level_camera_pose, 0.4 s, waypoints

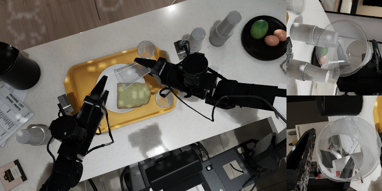R -5 599 189, -84 34 41, 32 94 -14, 55. L -108 605 131, 32 28 90, 11 -96 26, 90. Camera 865, 0 99 17, 100 0 0
R499650297416534541532594486055 L473651283532528590511404526090

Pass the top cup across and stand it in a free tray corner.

R497650296412525541516596476053 L473649284530524592492404527091
